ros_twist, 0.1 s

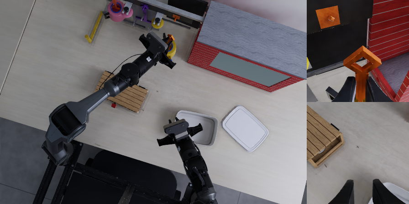R 255 -86 198, 54 45 -71, 64 -77 0, 20. L 531 36 219, 84 -34 -43, -39 -92 -3, 11. Camera 180 -35 1232, 12 4 -99, 34 -94 0

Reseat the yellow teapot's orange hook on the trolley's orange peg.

right_twist: {linear: {x: 0.000, y: 0.000, z: 0.000}, angular: {x: 0.00, y: 0.00, z: 0.00}}
right_gripper: {position: 0.020}
left_twist: {linear: {x: 0.089, y: 0.007, z: 0.034}, angular: {x: -0.05, y: -0.05, z: 0.45}}
left_gripper: {position: 0.000}
